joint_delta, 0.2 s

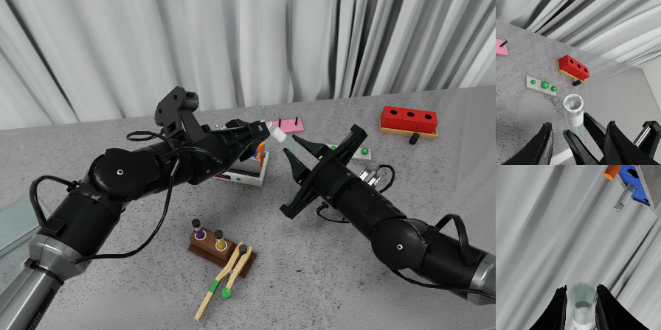R joints 33 76 -49 43 -18 104, 369 -78 207, 90 39 -20, -44 71 -56, 17. L joints -29 87 -80 -55 33 3, 364 -4 256, 58 -75 -32, -30 -57 77, 36. Camera 8 50 657, 60 -8 -80, -14 -99 0

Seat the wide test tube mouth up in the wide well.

R513507513463446538483 L500500500500500500501
